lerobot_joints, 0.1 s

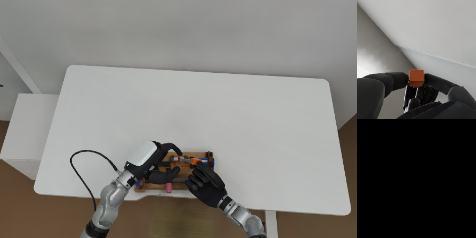R joints 6 -35 14 6 111 38 17, 331 -87 226, 55 45 71, 58 41 -71, 19, tips -11 94 189, -11 129 192, -17 98 120, -37 101 116, -58 103 121. L joints -13 37 -15 -31 10 18 -27, 327 -30 256, 15 -87 -48, 85 -14 51, 34, tips -6 79 199, -5 128 203, 5 92 124, 26 97 121, 46 101 126. Camera -3 -30 1193, 45 0 -89, 0 -100 0
{"right_j1.pos": 5.9, "right_j2.pos": -34.8, "right_j3.pos": 14.3, "right_j4.pos": 6.5, "right_j5.pos": 110.9, "right_j6.pos": 38.3, "right_j7.pos": 17.2, "right_grip.pos": 20, "right_thumb_x.pos": -11.2, "right_thumb_y.pos": 94.3, "right_thumb_z.pos": 189.0, "right_index_x.pos": -10.5, "right_index_y.pos": 128.7, "right_index_z.pos": 191.8, "right_middle_x.pos": -16.9, "right_middle_y.pos": 97.9, "right_middle_z.pos": 120.2, "right_ring_x.pos": -37.5, "right_ring_y.pos": 100.9, "right_ring_z.pos": 116.2, "right_little_x.pos": -57.9, "right_little_y.pos": 102.8, "right_little_z.pos": 120.6, "left_j1.pos": -12.9, "left_j2.pos": 37.3, "left_j3.pos": -14.5, "left_j4.pos": -30.7, "left_j5.pos": 9.8, "left_j6.pos": 17.9, "left_j7.pos": -27.0, "left_grip.pos": 33, "left_thumb_x.pos": -5.7, "left_thumb_y.pos": 78.9, "left_thumb_z.pos": 199.1, "left_index_x.pos": -4.7, "left_index_y.pos": 128.1, "left_index_z.pos": 203.4, "left_middle_x.pos": 5.2, "left_middle_y.pos": 91.9, "left_middle_z.pos": 124.5, "left_ring_x.pos": 25.5, "left_ring_y.pos": 97.3, "left_ring_z.pos": 121.3, "left_little_x.pos": 45.6, "left_little_y.pos": 100.6, "left_little_z.pos": 125.9}

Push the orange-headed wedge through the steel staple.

{"right_j1.pos": 5.8, "right_j2.pos": -34.7, "right_j3.pos": 14.4, "right_j4.pos": 6.8, "right_j5.pos": 110.7, "right_j6.pos": 38.4, "right_j7.pos": 17.5, "right_grip.pos": 0, "right_thumb_x.pos": -11.2, "right_thumb_y.pos": 94.1, "right_thumb_z.pos": 189.1, "right_index_x.pos": -10.5, "right_index_y.pos": 128.5, "right_index_z.pos": 191.7, "right_middle_x.pos": -16.9, "right_middle_y.pos": 97.9, "right_middle_z.pos": 120.2, "right_ring_x.pos": -37.5, "right_ring_y.pos": 100.9, "right_ring_z.pos": 116.2, "right_little_x.pos": -57.9, "right_little_y.pos": 102.8, "right_little_z.pos": 120.5, "left_j1.pos": -12.8, "left_j2.pos": 36.3, "left_j3.pos": -15.9, "left_j4.pos": -29.4, "left_j5.pos": 10.8, "left_j6.pos": 16.7, "left_j7.pos": -25.6, "left_grip.pos": 32, "left_thumb_x.pos": -5.7, "left_thumb_y.pos": 79.4, "left_thumb_z.pos": 198.9, "left_index_x.pos": -4.7, "left_index_y.pos": 128.1, "left_index_z.pos": 203.3, "left_middle_x.pos": 5.2, "left_middle_y.pos": 91.9, "left_middle_z.pos": 124.4, "left_ring_x.pos": 25.5, "left_ring_y.pos": 97.4, "left_ring_z.pos": 121.2, "left_little_x.pos": 45.5, "left_little_y.pos": 100.6, "left_little_z.pos": 125.9}
